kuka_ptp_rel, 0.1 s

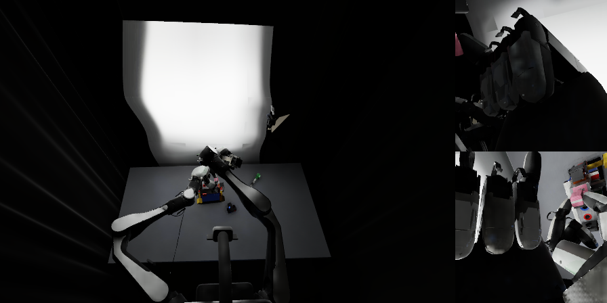R joints 10 -118 119 -36 -85 -61, 514 -69 313, -43 -38 -82, -89 5 45, 89, tips 24 135 75, 30 18 84, 25 75 10, 40 75 -2, 55 74 -17. L joints 16 -73 64 89 38 -70, 534 19 200, 15 -94 -29, 99 15 0, 18, tips 35 -95 68, 35 -49 70, 16 -73 11, 30 -72 -4, 44 -72 -18. Camera -43 -9 1192, 62 -3 -79, -2 -100 3

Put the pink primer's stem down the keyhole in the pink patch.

R: GRIP(94.7)
L: PTP_REL {A1 0.01, A2 0.01, A3 -0.01, A4 -0.05, A5 0.00, A6 0.02}
L: GRIP(32.1)
L: SET_thumb({thumb_x -0.1, thumb_y -1.3, thumb_z 0.4})
